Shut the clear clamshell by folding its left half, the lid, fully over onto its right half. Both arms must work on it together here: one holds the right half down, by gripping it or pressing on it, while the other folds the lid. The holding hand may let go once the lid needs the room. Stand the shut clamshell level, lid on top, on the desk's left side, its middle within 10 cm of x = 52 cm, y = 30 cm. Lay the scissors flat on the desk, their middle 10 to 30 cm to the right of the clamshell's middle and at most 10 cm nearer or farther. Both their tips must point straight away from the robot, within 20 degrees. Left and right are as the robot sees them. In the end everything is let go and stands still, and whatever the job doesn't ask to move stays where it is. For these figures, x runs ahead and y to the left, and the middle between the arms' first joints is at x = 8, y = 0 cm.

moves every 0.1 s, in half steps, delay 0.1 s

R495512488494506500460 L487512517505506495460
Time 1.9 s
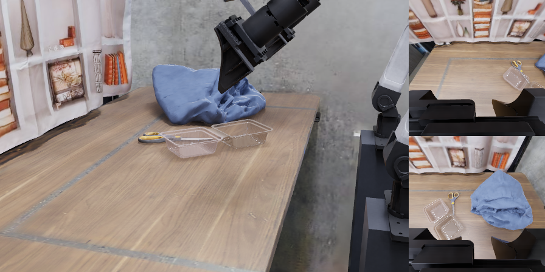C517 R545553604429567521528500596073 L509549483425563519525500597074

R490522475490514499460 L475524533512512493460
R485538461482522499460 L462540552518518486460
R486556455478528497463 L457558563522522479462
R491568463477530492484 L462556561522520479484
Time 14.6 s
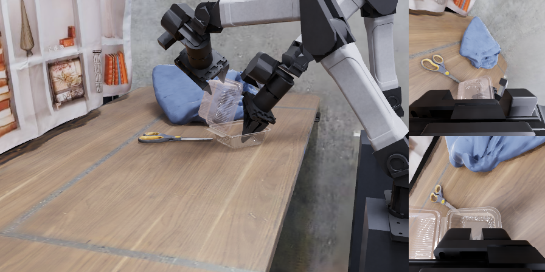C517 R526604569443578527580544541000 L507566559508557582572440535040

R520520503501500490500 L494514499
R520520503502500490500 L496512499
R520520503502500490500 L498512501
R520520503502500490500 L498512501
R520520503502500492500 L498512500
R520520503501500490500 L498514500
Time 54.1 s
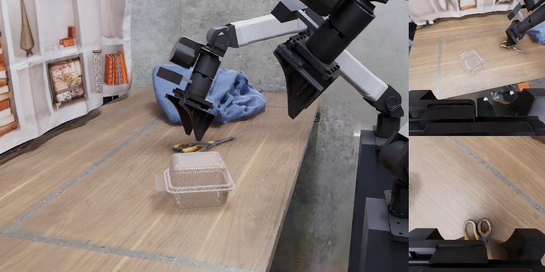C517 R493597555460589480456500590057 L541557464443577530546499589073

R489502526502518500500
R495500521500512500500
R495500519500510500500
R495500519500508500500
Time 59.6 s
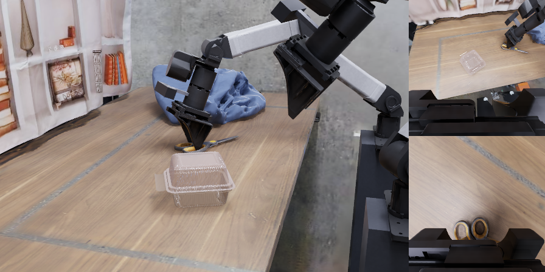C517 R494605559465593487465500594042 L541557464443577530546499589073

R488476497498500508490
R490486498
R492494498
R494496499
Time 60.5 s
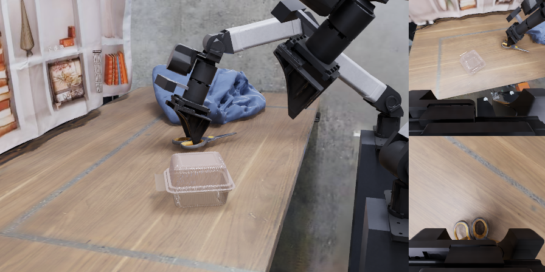C517 R492601559462591486465499594042 L541557464443577530546499589073

R504498493500490500490
R512498486500480498490
R520496478501466496490
R531494469503454495490
R535492461503446495490
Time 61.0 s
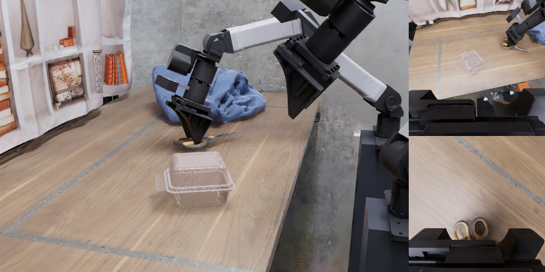C517 R494601558464592483458501591042 L541557464443577530546499589073

R534490455502442499490
R532490456502442500490
R535494459504442499490
R544506464505440495490
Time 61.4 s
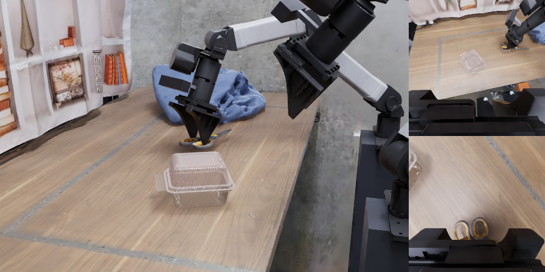C517 R497599552470592475436500577042 L541557464443577530546499589073

R546516464505440495490
R548518467505440495490
R551520468506440493490
R554520466506440493490
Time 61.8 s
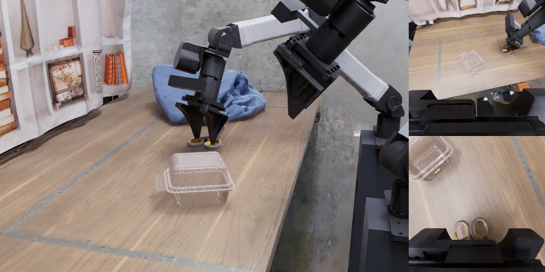C517 R501597546477592468418499557042 L541557464443577530546499589073

R552522466504440493490
R554522466504440493490
R551520468506440493490
R549520469506440493490
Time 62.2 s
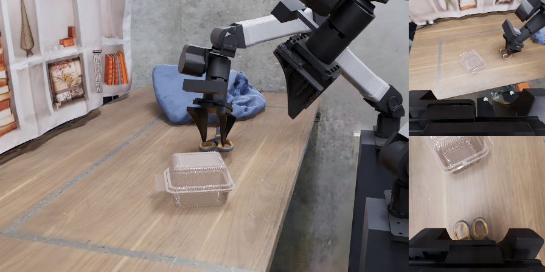C517 R506598541487593464405499532042 L541557464443577530546499589073

R547520469505440495490
R539518467502442499490
R539518467502442499490
R543518468502442499490
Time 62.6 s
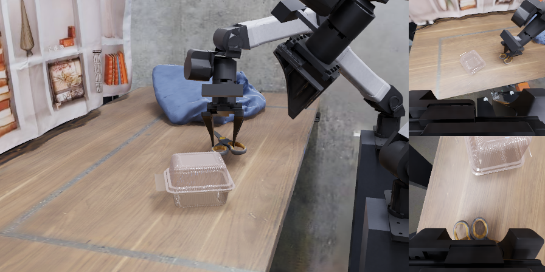C517 R512598535498593464400500505042 L541557464443577530546499589073

R543518468502440499490
R543520468502440499490
R545520468504440499490
R543520468502440500490
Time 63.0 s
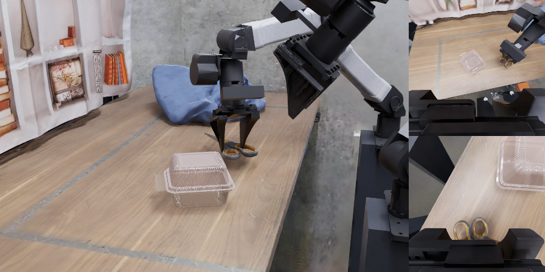C517 R517598530507593465402499478042 L541557464443577530546499589073

R547522470502442499490
R550522473504442499490
R550524475504442499490
R551522476504440499490
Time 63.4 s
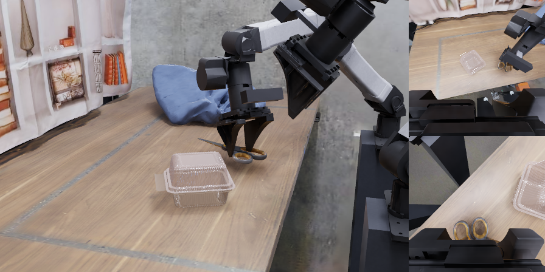C517 R521599524513593467412496453042 L541557464443577530546499589073

R549522477507442498490
R540522489507456498490
R533522492507460498490
R532522496507464498490
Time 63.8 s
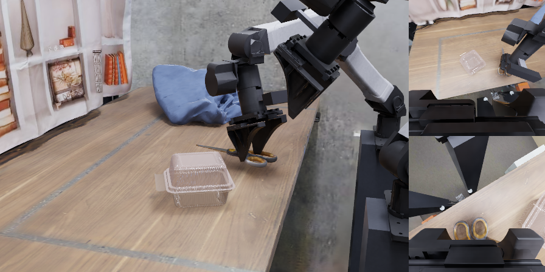C517 R526599518520593470426494433042 L541557464443577530546499589073

R532524496509464498490
R529524499509470498490
R525530506510480494490
R523536514510488492490
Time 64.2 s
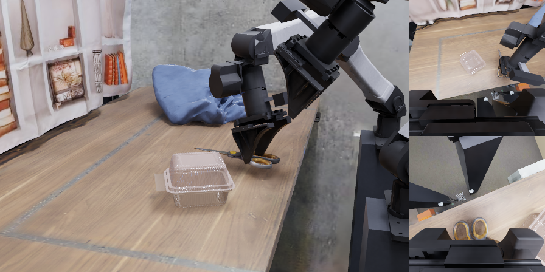C517 R527599515521594472436491423042 L541557464443577530546499589073

R522542520513492491490
R524548520513494489490
R526548521514494487490
R526546521514494487490
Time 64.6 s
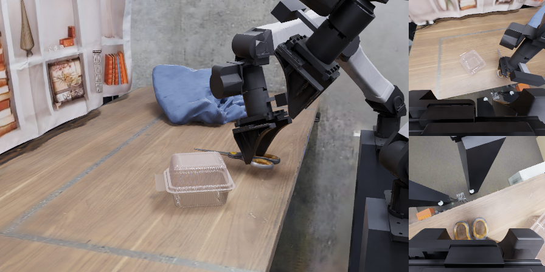C517 R527599515522594472438491422042 L541557464443577530546499589073

R524546520513494489490
R522546520513494489490
R524546520513496489490
R524546520513496489490
R520542517511496488490
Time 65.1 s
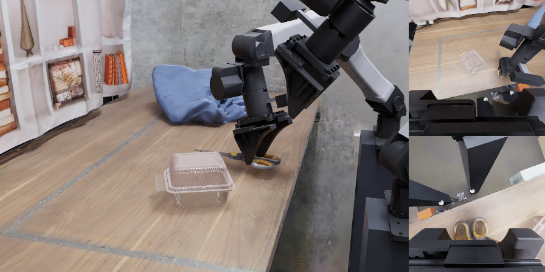C517 R528600516523594474439493421042 L540557464443577530546499589073

R512530509508496492490
R509524504505498495490
R504516501
R502504499
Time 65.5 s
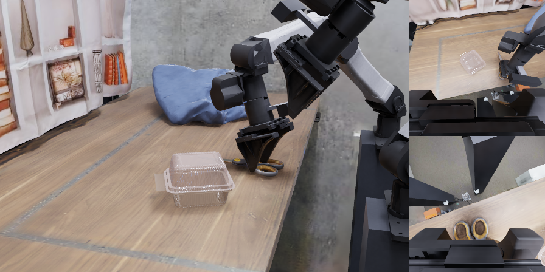C517 R531604518527594479440499420042 L540557464443577530546499589073

hold
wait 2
R499498498500500500514
R499498498500500500510
R497498497500500502510
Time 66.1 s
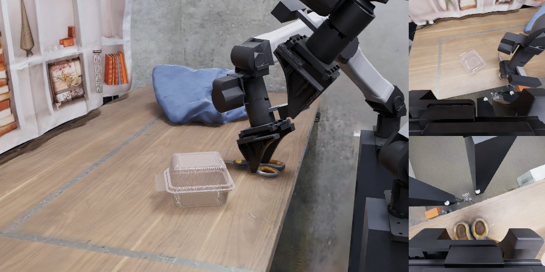C517 R531605518528594479440500420047 L540557464443577530546499589073

R495498497
hold
hold
hold
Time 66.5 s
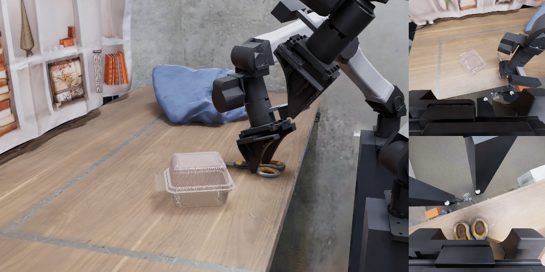C517 R531605518528594479440500420051 L540557464443577530546499589073

hold
R494480499497500505500
R491462496494500509500
R489432495490500514500
R485404492487500519500
R503378503483500527523
R521364516480500532523
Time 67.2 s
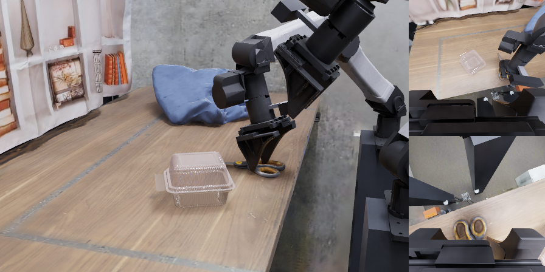C517 R530601517524594477440496420057 L540557464443577530546499589073

R546370532482500529511
R558388539486500523500
R544434532493500513500
R528468521497500505500
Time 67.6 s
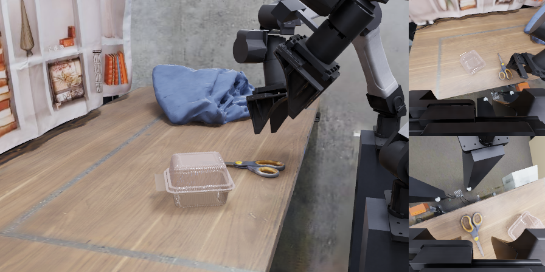C517 R535582520509594468442479421074 L540557464443577530546499589073

R514490512
R514498512
R512494511
R512494511
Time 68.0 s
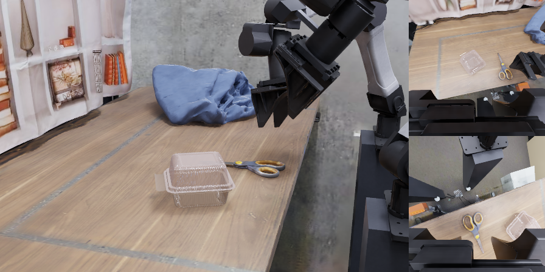C517 R536580521508594467442477421074 L540557464443577530546499589073

R508488510
R503484505
R501488502
R501496502
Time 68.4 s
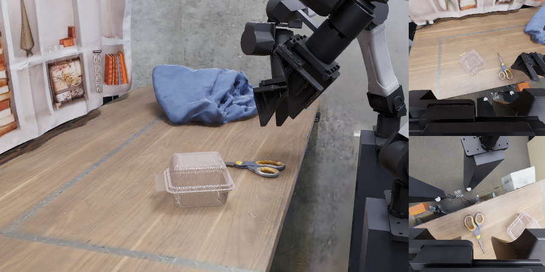C517 R537579521507594467443477421074 L540557464443577530546499589073

hold
R502504500
hold
hold
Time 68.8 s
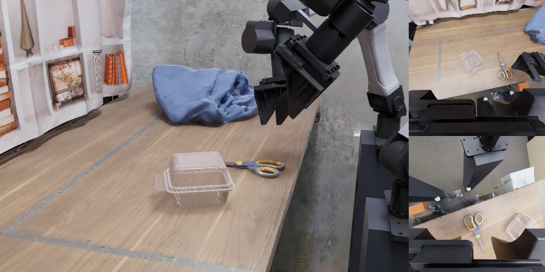C517 R537579521507594467443476421074 L540557464443577530546499589073

hold
hold
hold
hold
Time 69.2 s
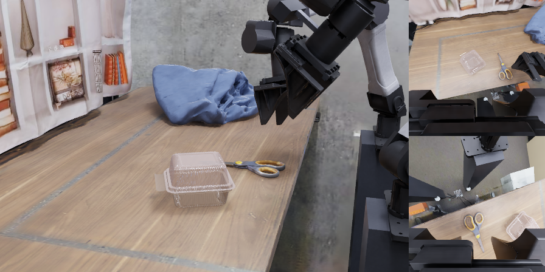C517 R537579521507594467443476421074 L540557464443577530546499589073

hold
hold
hold
hold
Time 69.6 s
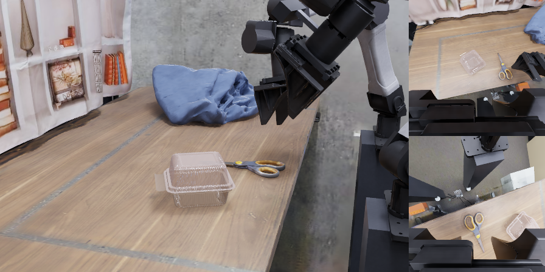C517 R538579521507594467443477421074 L540557464443577530546499589073

done
